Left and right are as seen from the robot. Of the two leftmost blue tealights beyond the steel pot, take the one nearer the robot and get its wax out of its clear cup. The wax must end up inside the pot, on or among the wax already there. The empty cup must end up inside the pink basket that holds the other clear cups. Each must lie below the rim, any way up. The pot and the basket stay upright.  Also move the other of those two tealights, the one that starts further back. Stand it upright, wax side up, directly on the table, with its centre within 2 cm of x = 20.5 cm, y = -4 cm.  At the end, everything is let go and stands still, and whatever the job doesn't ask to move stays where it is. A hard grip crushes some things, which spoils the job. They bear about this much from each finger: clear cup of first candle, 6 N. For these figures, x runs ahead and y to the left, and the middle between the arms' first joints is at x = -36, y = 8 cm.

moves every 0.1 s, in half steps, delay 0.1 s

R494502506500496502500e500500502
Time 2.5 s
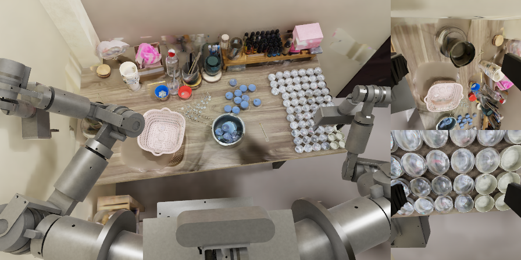C569 R637816372501600497600499505096e648797321 L376742356496595532494468595096e429728349

R475506518502482504500e496498506
R452510537505462510500e491496511
R425516549509448517500e489494515
R400518556511438521500e487492519
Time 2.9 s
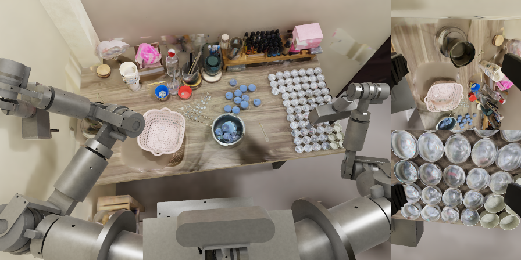C569 R628818379495600500596505527096e647796323 L376742356496595532494468595096e429728349

R380518557512430525500e484490525
R360516553514426529500e482488527
R347512547516426533500e482486531
R343504538518430537500e482486531
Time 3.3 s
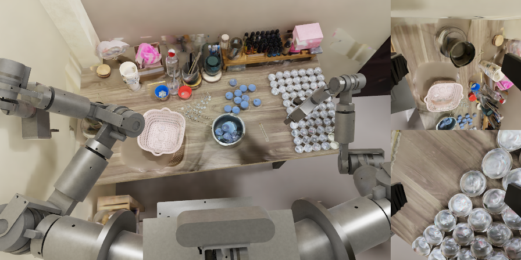C569 R599822391473596502565517575096e643794328 L376742356496595532494468595096e429728349

R348498529520436539500e482484529
R356492525520446539500e484484529
R366488524520456537500e484482531
R384484525518464535500e484482529
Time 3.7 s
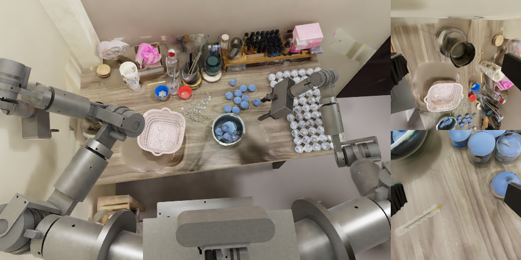C569 R566821398444583497518515597096e640791334 L376742356496595532494468595096e429728349

R406482526516472531500e486482527
R424484527516482527500e491486521
R444488527513488521500e493488516
R465492522509492515500e493490514
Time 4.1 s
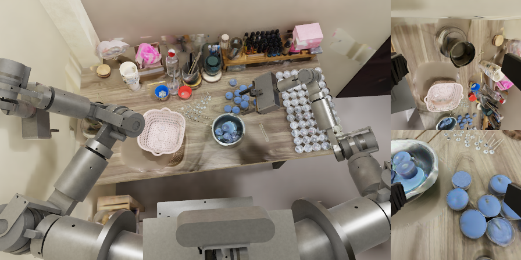C569 R546817404427568495496504600096e637788339 L376742356496595532494468595096e429728349

R481494513505496508500e498494508
R494498504e500498502
hold
hold
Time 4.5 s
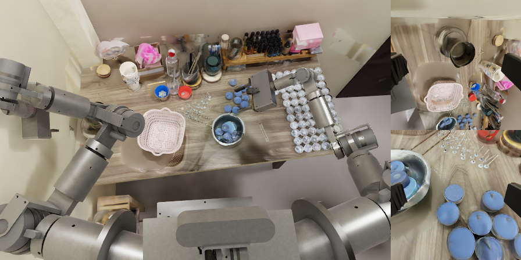C569 R542816406424564495494500600096e636786341 L376742356496595532494468595096e429728349

hold
hold
R496508500500500500460
R492516500500498500460
R490520497500496500482
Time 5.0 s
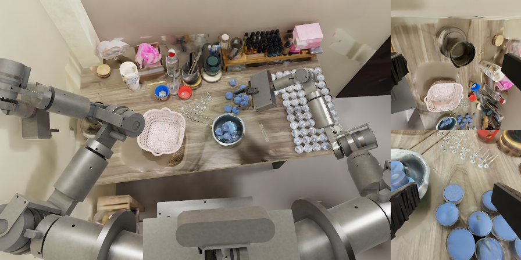C569 R541818406424564495493500600065e636787341 L376742356496595532494468595096e429728349

R490520499500496500492
R490520499
R490518499500498500500
R490518497
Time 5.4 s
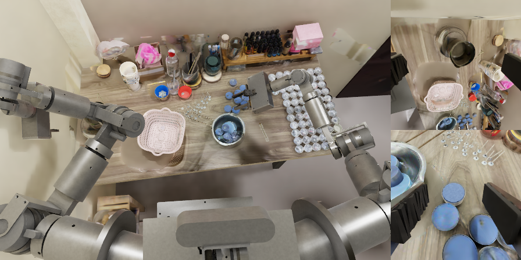C569 R539822406424564493491500600052e633787341 L376742356496595532494468595096e429728349

R490518497500496500500
R490520497
R488518499500498500500
R488520497500496500500
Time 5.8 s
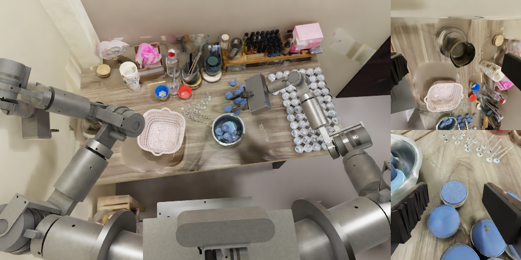C569 R537826406424564491489500599052e631786341 L376742356496595532494468595096e429728349

R488520497
R486518497
R486520495
R488516495
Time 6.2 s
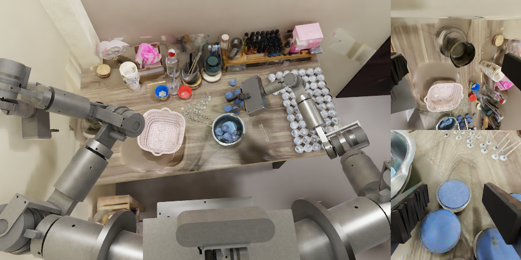C569 R534830405424564490487500599052e629786341 L376742356496595532494468595096e429728349

R490512495
R492510498
R494508498
R498504498500498500485
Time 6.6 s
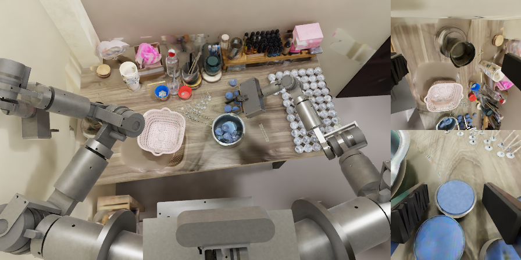C569 R532833405424564490487500599052e627787341 L376742356496595532494468595096e429728349

R500500498500498500485
R500498500500500500495
hold
hold
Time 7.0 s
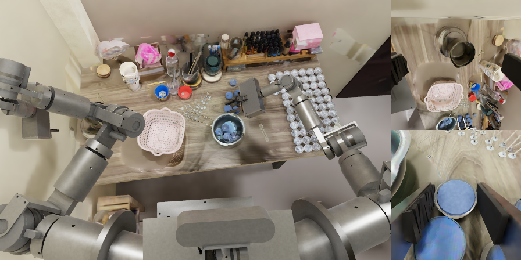C569 R532833404424564490487500599039e627787341 L376742356496595532494468595096e429728349

hold
R500492500
R500484500
R500458502500500498500
R500434502500500496500
R500432502503500490500
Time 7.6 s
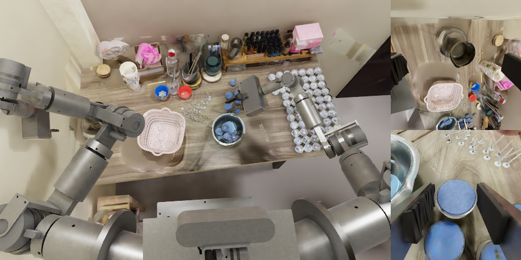C569 R532826404425565489487501599039e627785342 L376742356496595532494468595096e429728349

R500438502503500484500
R500452494503500484500
R499462486503500486500
R500482492502500494500
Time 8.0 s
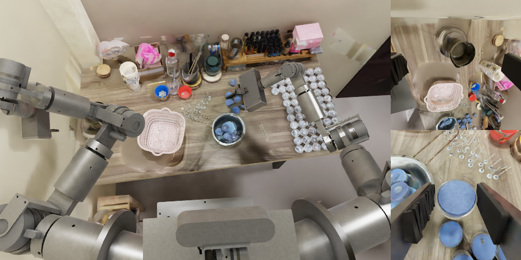C569 R532815403433573491487501599039e627782347 L376742356496595532494468595096e429728349

R500496500
hold
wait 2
R501500490488514497500
R501500478476526497500
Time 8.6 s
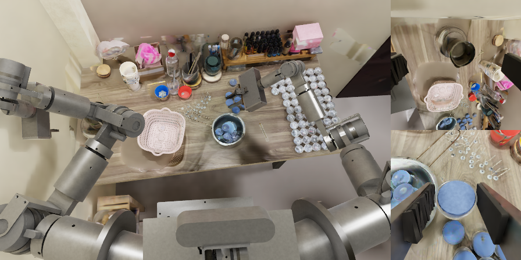C569 R532813402434574491489502599039e627782347 L376742356496595532494468595096e429728349

R502500474476526499500
R504500474476526497500
R504502474476528497500
R503502476476528497500
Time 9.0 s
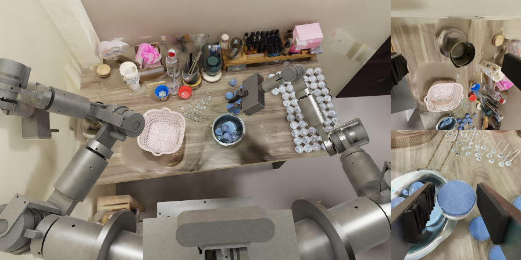C569 R533813397434574491511521597039e628785343 L376742356496595532494468595096e429728349

R504504474474526496500
R502502474474528498500
R501504476476528497500
R503506476476526497500
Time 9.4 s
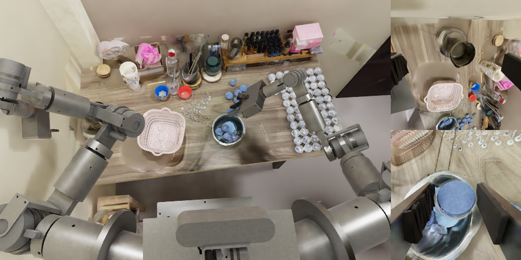C569 R534814391434574491532539586039e629788339 L376742356496595532494468595096e429728349

R504504474476526497500
R502504474476528497500
R502506474476528499500
R504508474474528496500
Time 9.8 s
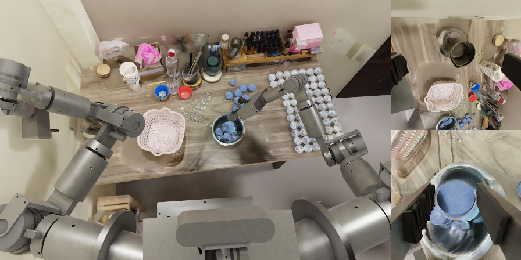C569 R534815386434574492550553568039e628792334 L376742356496595532494468595096e429728349

R504508474474528496500
R502508474476526499500
R502510474476526497500
R502510474476528497500
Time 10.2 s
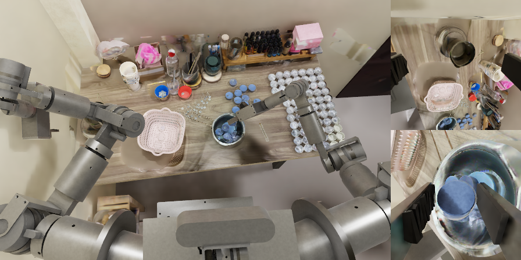C569 R535817379434574491566563541039e627795328 L376742356496595532494468595096e429728349

R501504486458546495500
R500502496442564492500
R498500500440566492500
R498498500440566492500
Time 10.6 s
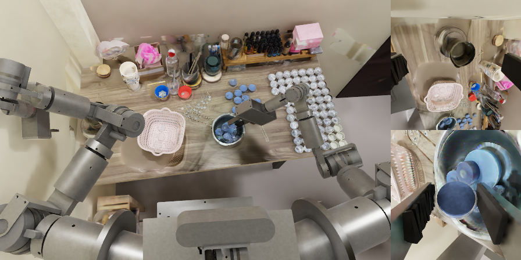C569 R535817378434575491575565491039e624797324 L376742356496595532494468595096e429728349

R498498500440566492500
R498498498442566494500
R498498498440568492500
R498500498440568492500
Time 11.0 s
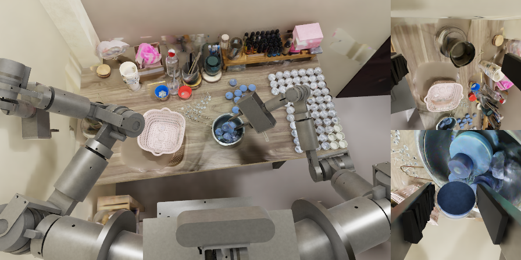C569 R536817378434575491551536422039e615798320 L376742356496595532494468595096e429728349

R496498500442566494500
R496498500440566494500
R496510498466536504500
R496520498493504516500
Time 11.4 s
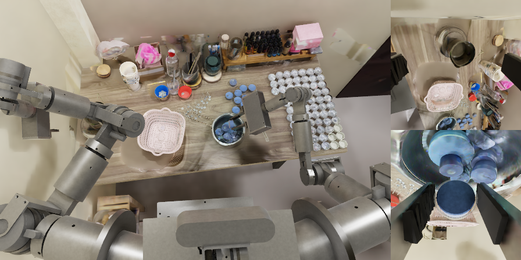C569 R535818378433574491514501401039e608798316 L376742356496595532494468595096e429728349

R500524498497500524500
R500522500496500530500
R500518498494500532500
R500512498494500534500
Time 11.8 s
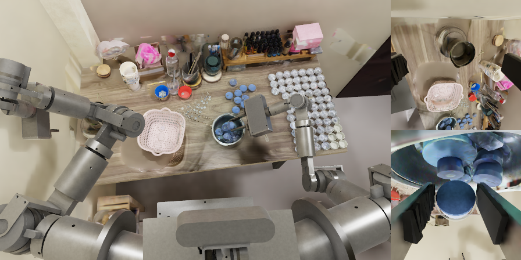C569 R534822378419558489513501401039e610801311 L376742356496595532494468595096e429728349

R500504498496500530500
R500498498495500524500
R500496500497500520500
R500496500499500516500
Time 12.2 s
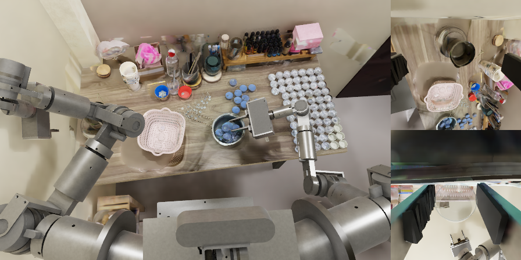C569 R534822378409539488513500401039e612802308 L376742356496595532494468595096e429728349

R498486498500500494500
R496476500502500472500
R492462501504500468500
R490450501506500468500
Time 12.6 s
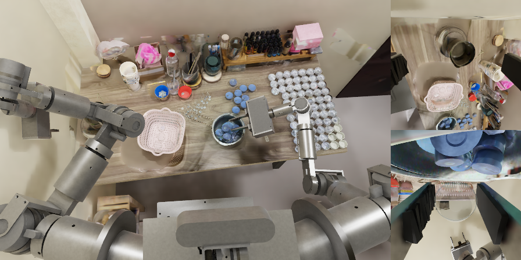C569 R534818377413548488513499401039e610801310 L376742356496595532494468595096e429728349

R490442499506500468500
R490438501506500468500
R492464503541470489500
R496488504572438508500
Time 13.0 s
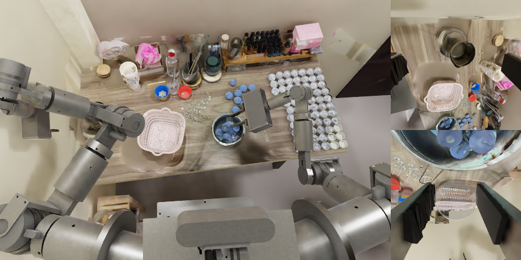C569 R532807377426566490519506402039e607797318 L376742356496595532494468595096e429728349

R504502500574432509500
R502502500576432509500
R502502500576432509500
R502502500576432509500
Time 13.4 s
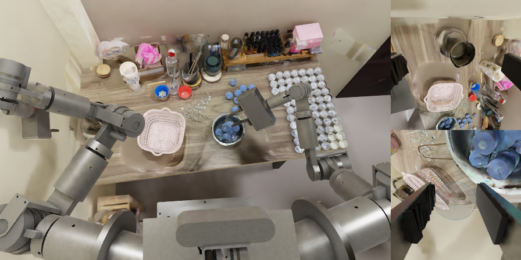C569 R532806377426567490559558444039e616797322 L376742356496595532494468595096e429728349

R504502502576432509500
R504502500574432509500
R502502500574432509500
R502502502576432509500
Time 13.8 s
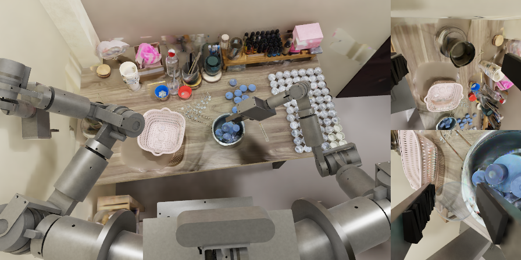C569 R532806377426567490564574522039e624796326 L376742356496595532494468595096e429728349

R502502502575432511500
R502502500575432511500
R502502500540464504500
R502500500506496498500
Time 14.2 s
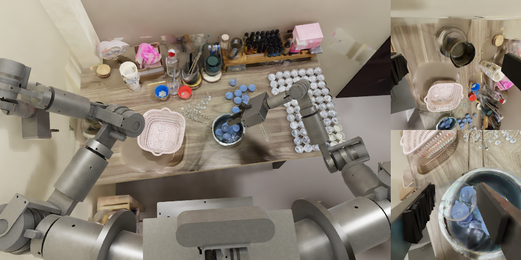C569 R532807377426567490532548582039e631795330 L376742356496595532494468595096e429728349

hold
hold
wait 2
R480502503500498500500e486496505
R430508506502494498500e445486519
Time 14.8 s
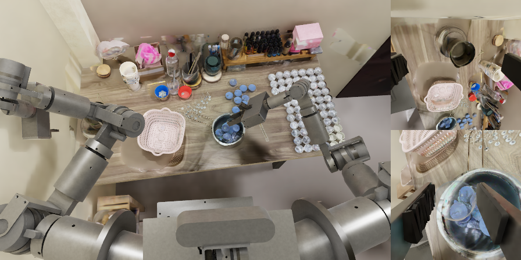C569 R531807378427567490532547583039e629794331 L376742356496595532494468595096e429728349

R370510504506488492500e396468534
R324506495513480487500e357444541
R307502484523476481500e337422538
R313498476532474476500e336406528
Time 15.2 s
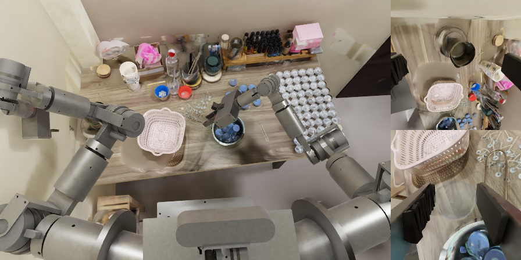C569 R501810378434574488526537589039e606785337 L376742356496595532494468595096e429728349

R337492478538474472500e347396514
R373486486540478472500e370398502
R412482493533482478500e404418494
R452486497521488487500e444450493
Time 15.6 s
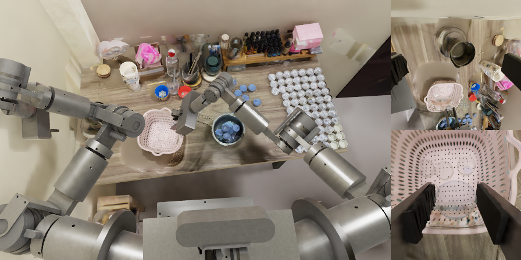C569 R468809375453588503513504599039e576765340 L376742356496595532494468595096e429728349

R482494499508496497500e482484497
R496498500
hold
hold
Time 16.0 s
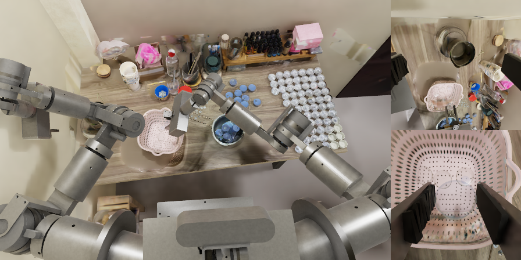C569 R465808375455589505511500599039e571760339 L376742356496595532494468595096e429728349

hold
R500512500
R500522500
R500526498
R500526498
R500526500
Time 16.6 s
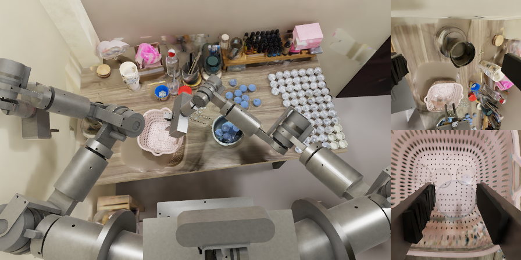C569 R465812375455589505511500599039e571762338 L376742356496595532494468595096e429728349

R500526500
R500526498e493512482
R498526498e493512482
R496526496
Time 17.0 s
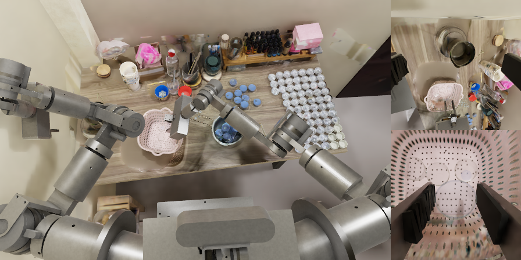C569 R465818375455589506511500599039e571764336 L376742356496595532494468595096e429728349

R500526498
R500526498
R500526500
R500526500
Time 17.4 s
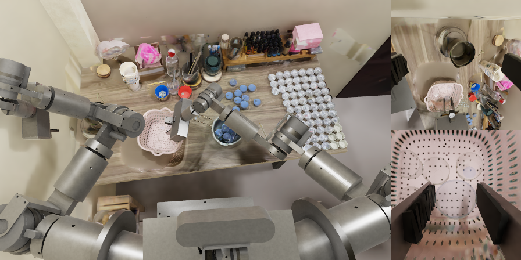C569 R465824375455589505511500599039e571765334 L376742356496595532494468595096e429728349

R498526498
R498524498
R500520498
R500510498500500500513
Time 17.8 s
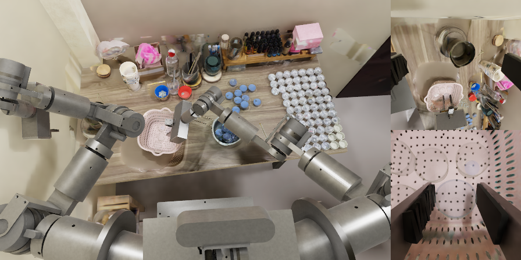C569 R465829375455589505511500599039e570766333 L376742356496595532494468595096e429728349

R500502500500500500513
hold
hold
hold
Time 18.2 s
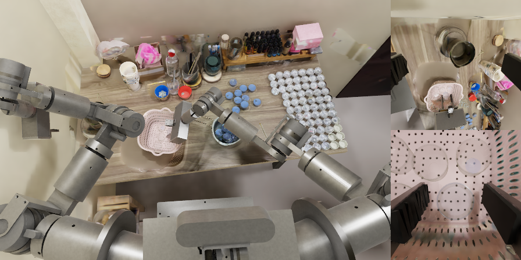C569 R465830375455589505511500599052e570766333 L376742356496595532494468595096e429728349

hold
R500482500
R500464500
R500432500
R500404500e491476509
R507402510e493476514
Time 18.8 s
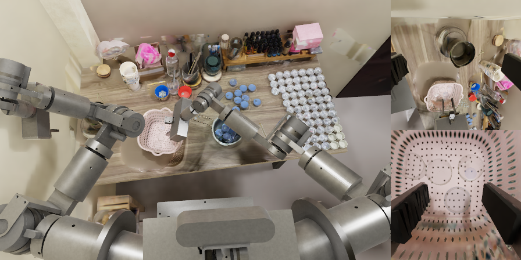C569 R465818374455589505511500599052e571764335 L376742356496595532494468595096e429728349

R515406515
R529426524
R534442528
R521470517
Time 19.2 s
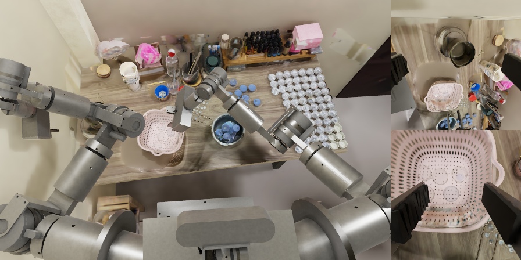C569 R470800378455589505511500599052e571760339 L376742356496595532494468595096e429728349

R504494504
hold
hold
R511508511498500502500e512504507
R542530541496498506500e543522519
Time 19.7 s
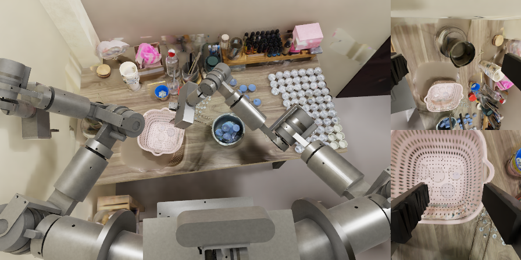C569 R472798380454589505511500599052e574760341 L376742356496595532494468595096e429728349

R585556575493496510500e580542531
R626574602493496516500e616556537
R659582618497498520500e644562533
R683582618501502518500e657560522
